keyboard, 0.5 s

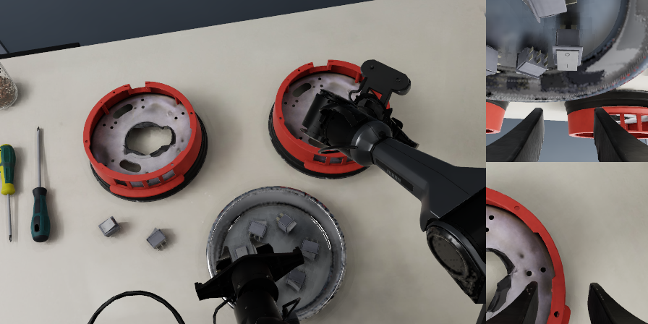R 212 745 417, 47 78 40, 76 -13 -63, 37. L -34 761 200, -21 71 68, -95 2 -32, 38. Camera 852, -4 90 43, 100 4 0

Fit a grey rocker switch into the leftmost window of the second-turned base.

L> f4 w1
